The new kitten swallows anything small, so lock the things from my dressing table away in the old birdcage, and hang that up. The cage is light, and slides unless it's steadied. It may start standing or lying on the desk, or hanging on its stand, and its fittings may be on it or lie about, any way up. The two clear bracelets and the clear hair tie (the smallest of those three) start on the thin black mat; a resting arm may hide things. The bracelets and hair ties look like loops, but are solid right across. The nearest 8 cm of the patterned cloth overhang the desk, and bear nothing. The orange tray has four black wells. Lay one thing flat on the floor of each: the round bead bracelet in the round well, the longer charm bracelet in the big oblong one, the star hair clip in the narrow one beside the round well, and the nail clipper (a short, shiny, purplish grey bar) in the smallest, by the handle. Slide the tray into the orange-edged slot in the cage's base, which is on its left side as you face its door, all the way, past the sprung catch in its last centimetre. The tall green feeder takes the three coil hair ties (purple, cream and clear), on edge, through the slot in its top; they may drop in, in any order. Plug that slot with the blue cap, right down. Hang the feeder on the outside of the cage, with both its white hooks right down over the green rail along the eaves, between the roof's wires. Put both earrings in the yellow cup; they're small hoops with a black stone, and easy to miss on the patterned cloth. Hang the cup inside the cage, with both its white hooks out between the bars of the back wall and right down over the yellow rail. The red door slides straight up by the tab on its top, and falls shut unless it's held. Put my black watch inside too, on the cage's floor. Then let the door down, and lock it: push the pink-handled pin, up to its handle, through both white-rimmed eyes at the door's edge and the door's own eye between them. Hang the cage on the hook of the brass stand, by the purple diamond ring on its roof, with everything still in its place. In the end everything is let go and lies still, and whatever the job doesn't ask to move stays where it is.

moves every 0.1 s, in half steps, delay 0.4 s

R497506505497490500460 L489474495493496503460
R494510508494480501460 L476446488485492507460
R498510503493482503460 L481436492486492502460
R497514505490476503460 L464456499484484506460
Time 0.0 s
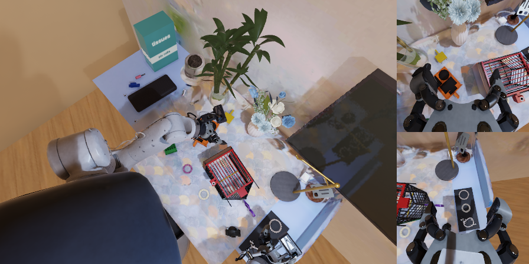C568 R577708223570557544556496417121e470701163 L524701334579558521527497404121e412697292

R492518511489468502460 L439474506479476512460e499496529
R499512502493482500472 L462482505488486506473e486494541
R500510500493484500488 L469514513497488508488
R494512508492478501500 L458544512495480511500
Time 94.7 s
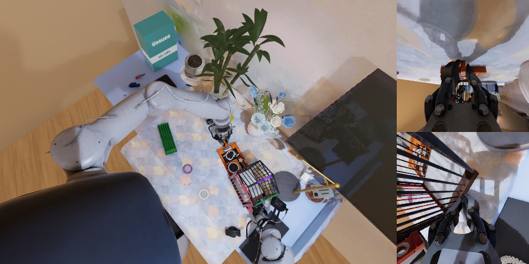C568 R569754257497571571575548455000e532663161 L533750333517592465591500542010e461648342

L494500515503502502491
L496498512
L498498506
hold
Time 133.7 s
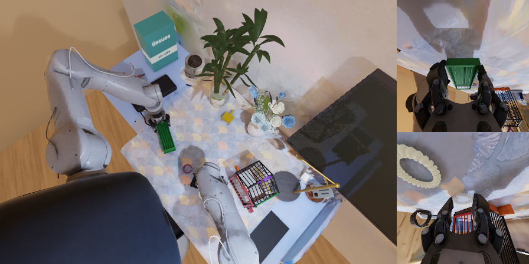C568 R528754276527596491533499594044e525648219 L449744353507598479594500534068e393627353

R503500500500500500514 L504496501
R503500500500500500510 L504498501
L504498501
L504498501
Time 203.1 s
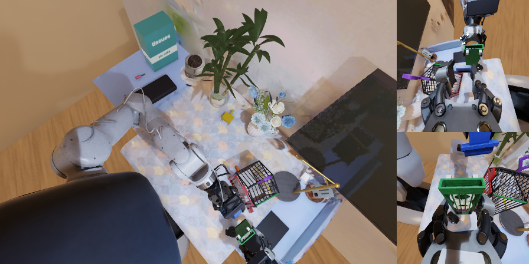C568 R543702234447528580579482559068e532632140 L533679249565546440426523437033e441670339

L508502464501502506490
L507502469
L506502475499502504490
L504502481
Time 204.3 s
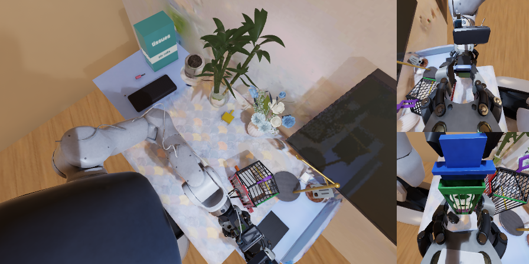C568 R543702234447528580579482559068e532632140 L539678231560552439423517439033e457673326

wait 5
L500508500
L502514501
L500516503498502499490
L502516504
L502516504
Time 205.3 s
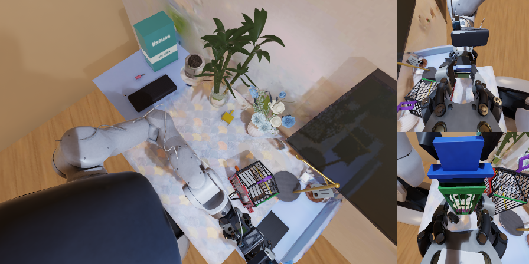C568 R543702234447528580579482559068e532632140 L539678230559552439422516439033e458673325

L502518504
L499516504
R499498502 L499514504
L500508503
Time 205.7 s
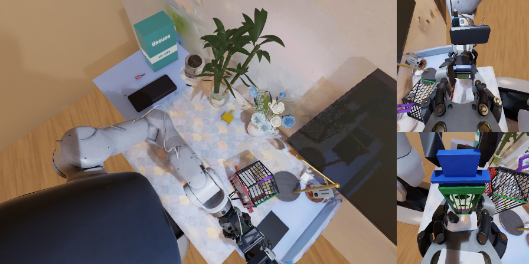C568 R543703233447528580579482559068e532632140 L540680230559551437422517440033e457674326

hold
hold
hold
L500504500
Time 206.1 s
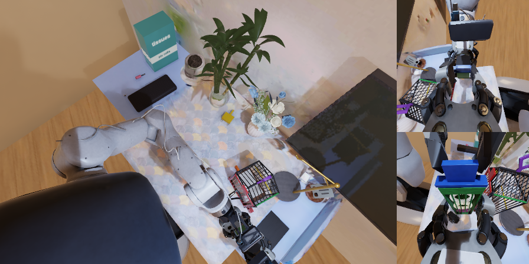C568 R543703233447528580579482559068e532632140 L540682230559551438422516440033e456674326

L500504500
L499504502
L499504502
L499504502
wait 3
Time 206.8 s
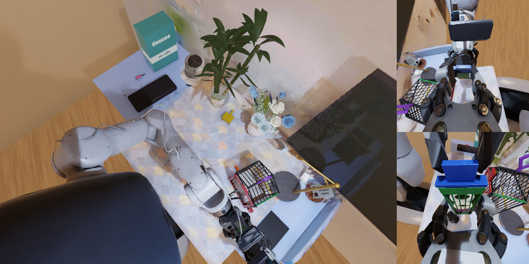C568 R543703233447528580579482559068e532632140 L540682230559551437422517440033e456674326

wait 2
L500504500
L502506501
L502506501
L500506500
L499506502
L499504502
L500504500
L500506500
L502506501
L502504501
L500504500
L500506500
L500504500
L500502500
L500502500502500501520
L500502500502500501520
L501498498500500500514
hold
L501496498
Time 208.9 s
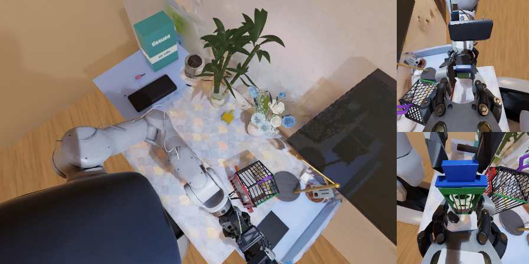C568 R543702234446527580579482559068e532632140 L540683231559552438422517440038e456674326

hold
hold
hold
hold
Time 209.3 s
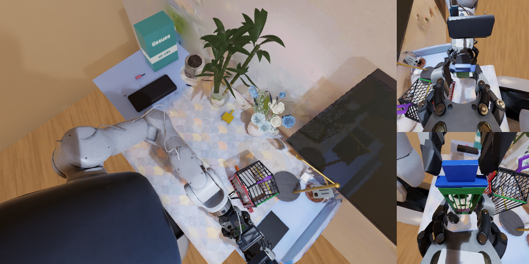C568 R543702234446528580579482559068e532632140 L540683230559552438422517440051e456674326

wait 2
R528506505496508502490 L485478514
R558512509492512504490 L470460528498498499500
R555514509493510503490 L475458532
R553516515495510504490 L476490537498488499525
R558520521494512505490 L478516548497480498525
R564524523491514506490 L472528551497478498515
R540518516495508504490 L480520532498486499500
R532520527495506504490 L483524532496486499500
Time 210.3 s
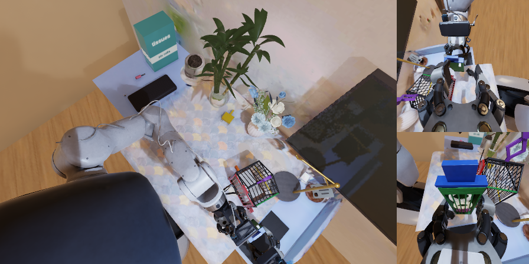C568 R554705235453530583584486553068e534634145 L535677236562550440425517436061e451673331

R537524545494506508490e521516568 L487532547494478498500
R541526556494506508490e520522583 L482544553496476499500
R521524537495502504490 L485528531499486502500e453512501
R511522537498500503490 L488530535498484503500e454512499
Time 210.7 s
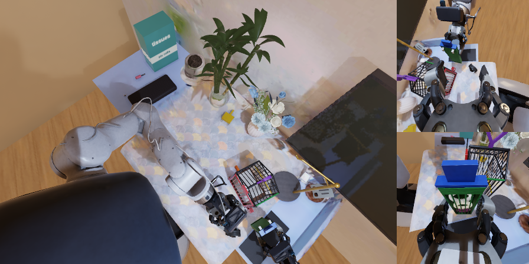C568 R565709239459532585588492546068e537637153 L531681245571547447434516426076e441675335

R516520548498500506490 L492530553494476498500
R516520558 L488540560496474499500
R505512538 L489540558494474501500
R497506515 L492538560494474501500
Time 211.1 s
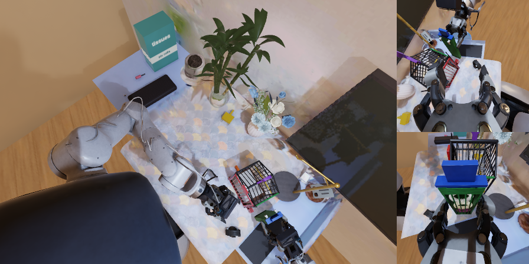C568 R571712247460533586590496544068e540640163 L529687252577546456444515418076e431677336

Re502492514 L492540563494476501500
Re503490517 L494540564494474501500
R497504500 L495542567496472502500
R497502500 L496538565496474502500
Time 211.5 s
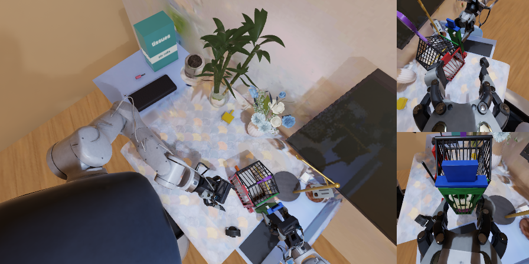C568 R573715254459532585590498544068e540645173 L527695265585544471463511408076e419677337

L497538567496476502500
L499538568496474502500e468506487
L501538569496474502500e470510484
L500522539496484502500
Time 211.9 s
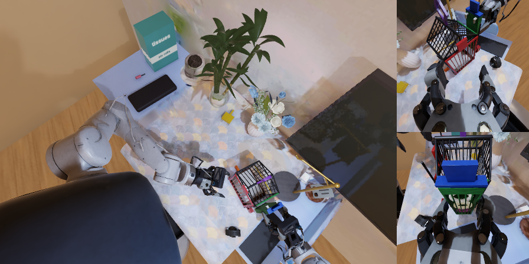C568 R573714255459532585590498544068e540644174 L526702278589543486481507402076e411677337

L500522542496484502500
Re501492513 L504526557494478501500
Re502492514 L502536570496474502500
R498504499 L500522542496484502500
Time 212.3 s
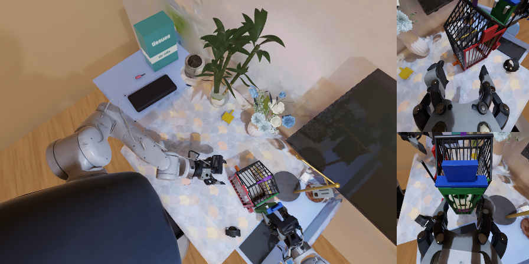C568 R573715254459532585590498544068e540644175 L525709290590544499497504400076e406678335

L502522543496484502500
L506526558496478502500e490520473
L505534569497474505500e489524468
L502522543496484502500
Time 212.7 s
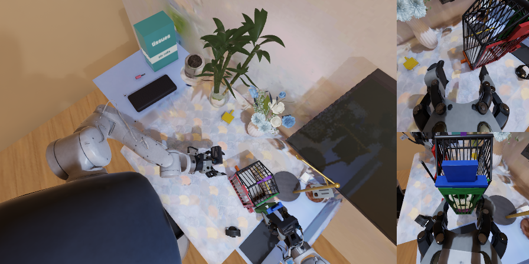C568 R573715254459532585590498544068e541643176 L526713299589545509510501401076e405679333

L502520546497484500500
L505526559496478502500
L505532569497474505500
L505518545498484503500e500520468
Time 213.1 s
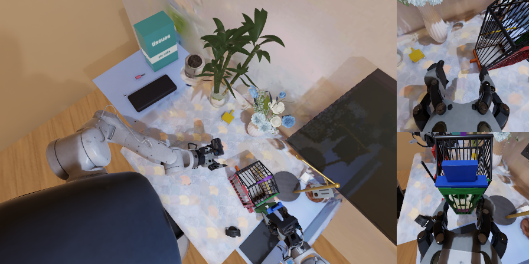C568 R573715254459532585590498544068e541643176 L527719310586547522525499403076e403682329

L507518546498484503500e499524463
L504528561496476502500
L504532571496474502500
L504518547496484502500
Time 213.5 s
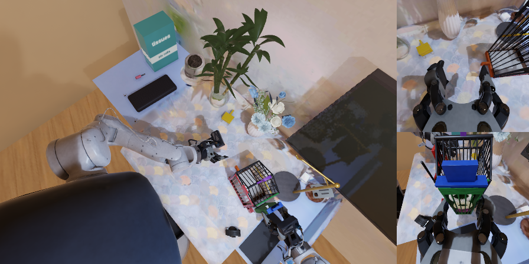C568 R573715254459532585590498544068e541643176 L528724320581549532538498408076e404685325

Re500494510 L506516551498484503500
Re500494510 L507522563498478503500e524522463
R498504499 L507528571497474505500e529526455
L502522546496482502500
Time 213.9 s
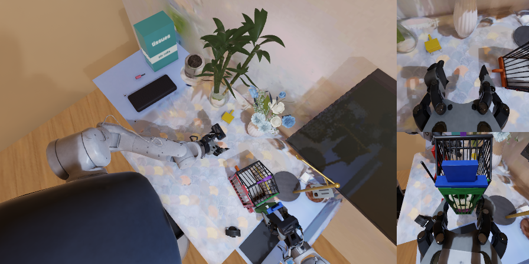C568 R573715254459532585590498544068e541643176 L528729330575552541550496414076e406689320

L504518549498482503500
L505522562499478504500
L507520563499478504500e539514472
L504516549498484503500e533514467
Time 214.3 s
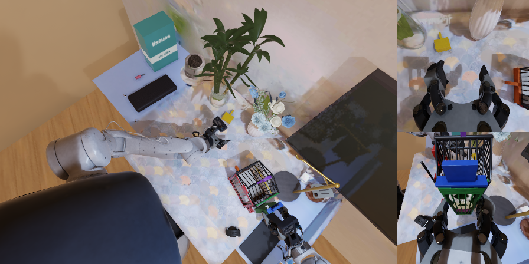C568 R573715255459532585590498544068e541642177 L529733341567555550562496422076e411692314

L502516538496486502500
L502512536499488502500
L503510531500490503500
L502506526500492503500e522506479
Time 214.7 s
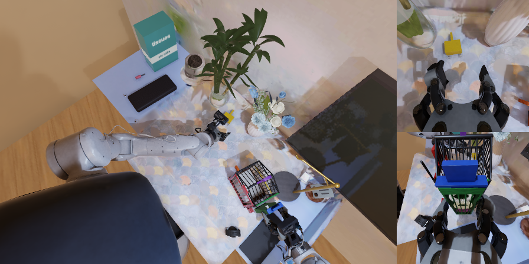C568 R573715254459532585590498544068e541642177 L530737351558557558572497431076e417694311

L502506521499492502500e520508472
L501506516497492500500
L500506514
L500504514500496500500
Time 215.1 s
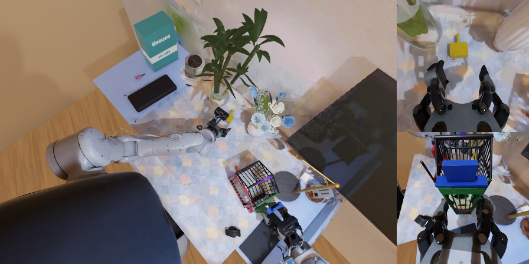C568 R573715254459532585590498544068e541642177 L531740358552558563578499437076e422695308

L500506514500496500500e514504483
L501502513500496500500e515504479
L499504509
L499502504
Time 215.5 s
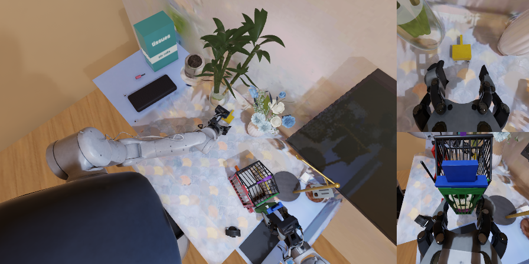C568 R573715254459532585590498544068e541642177 L531741360549559564580498440076e425695305

hold
hold
hold
R496504509
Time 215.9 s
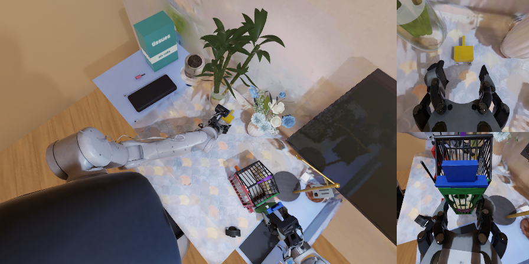C568 R573715254459532585590498544068e541642177 L531742362548559565581498442076e427696303

R492508521499500502490
R487508525
R487506522
R491504513
R495508507
R498512503
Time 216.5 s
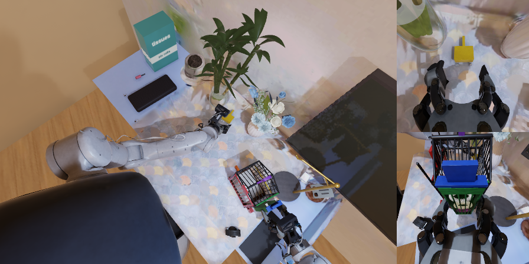C568 R572716257459533585590498544068e541643179 L531742362548559565581498442076e427696303

R496514502
R497514500
R497516500
R497516500
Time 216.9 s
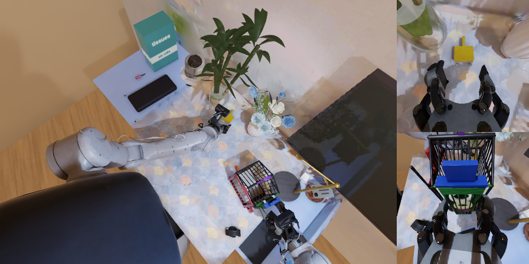C568 R571717259459532585590498544068e540643180 L531742362548559565581498442076e427696303

R496512499
R497506498
hold
hold
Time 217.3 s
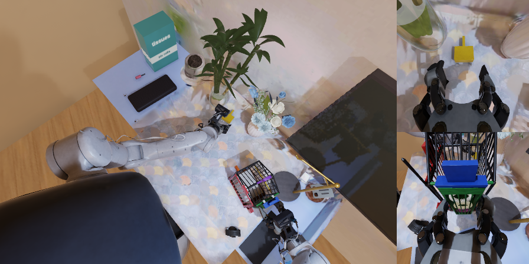C568 R571719259459532585590498544068e540646181 L531742362548559565581498442076e427696303

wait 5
R500500500500500500519
R500500500500500500519
R500500500500500500515
hold
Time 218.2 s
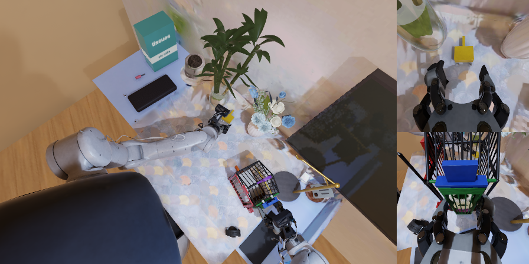C568 R571720259459532585590499544068e540647181 L531742362548559565581498442076e427696303

hold
hold
hold
hold
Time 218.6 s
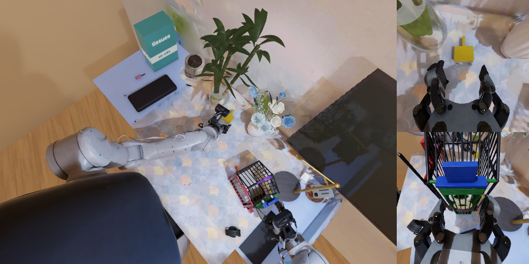C568 R571720259459532585590499544086e540647181 L531742362548559565581498442076e428696303

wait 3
R511492481 L512514514
R518486464 L523526526
R519490469 L518518520
R517490475 L515512518
R516488474 L516514516
R518490471 L512516518
R512492479 L509510511
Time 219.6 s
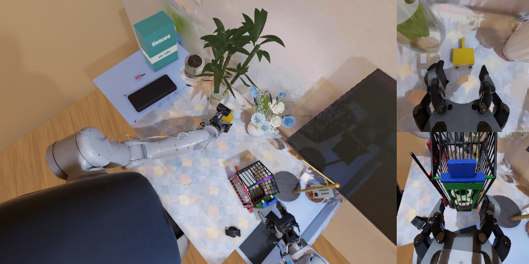C568 R572718255458532585590499544086e540647180 L534745365548559565581499441076e430695304

R507496490 L508508510e519498494
R504498498 L509508509e519498494
L508508510
L508508510
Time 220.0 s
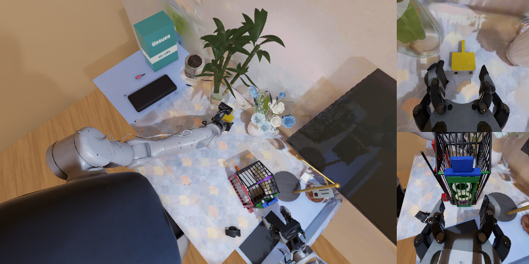C568 R575716250459532585590499544086e540646178 L536748368548559565581499442076e435694304

L509506509
L507508507
L505504506
L502502504500498500469
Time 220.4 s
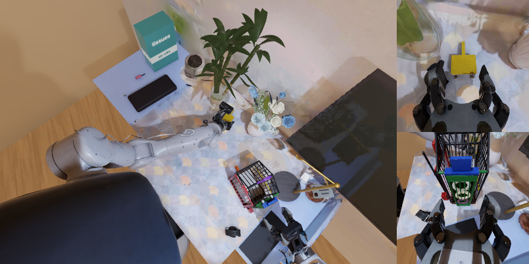C568 R576716250459532585590499544086e540646178 L538749370548559565581499441076e437694304

L502500501500498500469
L500500500500500500481
L500500500500500500485
L500500500500500500485
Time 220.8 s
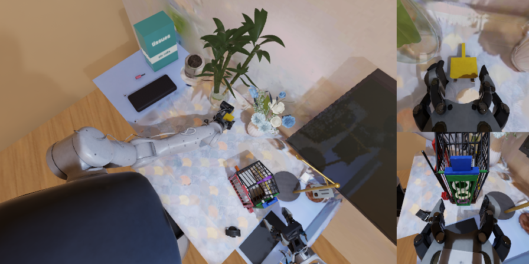C568 R576716250459532585590499544086e540646178 L539751371548559565581499442071e439693304

L500500500499500502485
hold
hold
hold
hold
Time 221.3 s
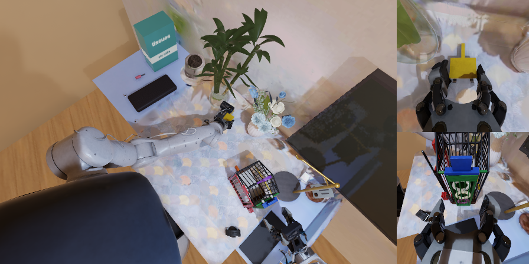C568 R576716250459532585590499544086e540646178 L539751371547559565581499442061e439693304

R476496486510504500460 L495470497
R449494472522508501460 L490442493498500499490
R462490471518510505461 L496448495
R466486479517510504480 L476476478494504498490
